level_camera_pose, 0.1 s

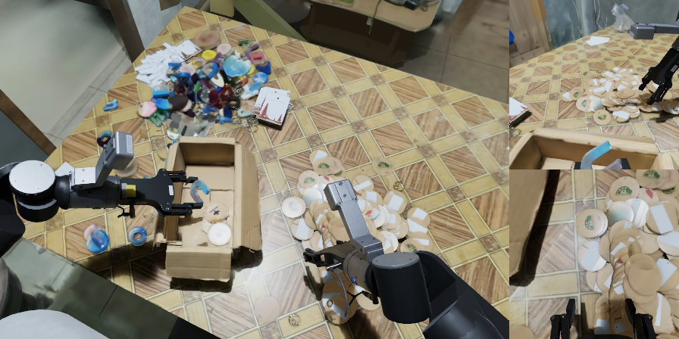R 148 682 188, -18 89 41, 97 8 25, 62. L -122 596 277, 86 47 20, 22 1 -97, 51. Camera 762, 0 88 48, 100 0 0
R537670297482589541597508525062 L469649319586547520522501403051

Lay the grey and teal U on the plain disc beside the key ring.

R542672302492590542600508502062 L484648312584554505504504400011
